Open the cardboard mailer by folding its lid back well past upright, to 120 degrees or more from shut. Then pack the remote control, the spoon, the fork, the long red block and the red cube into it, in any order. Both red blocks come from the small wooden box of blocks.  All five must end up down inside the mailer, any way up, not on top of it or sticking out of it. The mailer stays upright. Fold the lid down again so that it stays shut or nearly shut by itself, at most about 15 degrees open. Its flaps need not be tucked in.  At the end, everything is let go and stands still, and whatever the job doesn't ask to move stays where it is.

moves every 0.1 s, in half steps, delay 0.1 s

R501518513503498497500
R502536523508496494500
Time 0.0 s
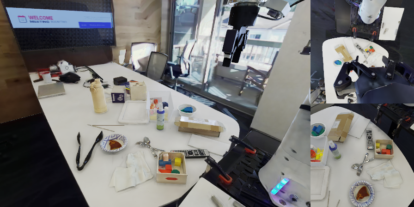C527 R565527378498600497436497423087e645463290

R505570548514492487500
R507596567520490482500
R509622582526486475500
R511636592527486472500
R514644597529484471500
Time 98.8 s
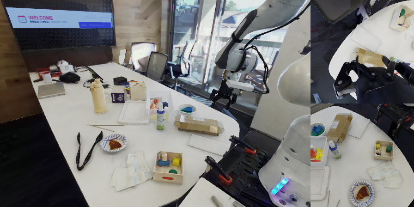C527 R595606444482597484403480490087e614456375

hold
hold
hold
hold
hold
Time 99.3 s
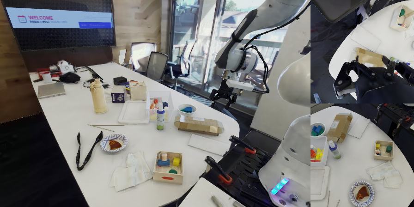C527 R595606445482597484403480490087e614456375

hold
hold
hold
hold
hold
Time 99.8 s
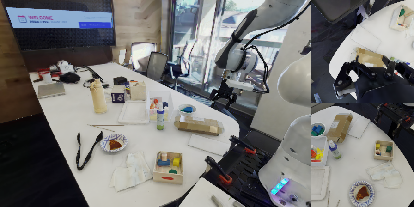C527 R595606445482597484403480490087e614456375

done
